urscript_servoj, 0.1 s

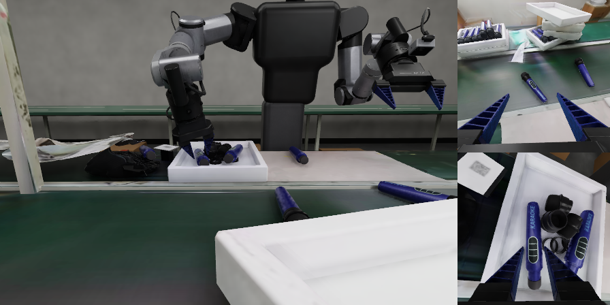R joints -63 -52 71 -47 -98 90 76, 314 -347 56, -51 7 -86, -27 93 24, 45. L joints -8 8 8 -137 14 84 91, 438 228 219, 79 -10 -60, -12 -99 1, 103. Camera 1073 -229 262, -97 -3 -26, -3 100 0
servoj([-1.1068, -0.9145, 1.2369, -0.8157, -1.7185, 1.5724, 1.3327]) # right
rq_move(143) # right
servoj([-0.1386, 0.1425, 0.1333, -2.3901, 0.2357, 1.4696, 1.5962]) # left
rq_move(0) # left

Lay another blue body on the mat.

servoj([-1.0886, -0.9189, 1.2386, -0.8318, -1.7164, 1.5539, 1.3406]) # right
rq_move(146) # right
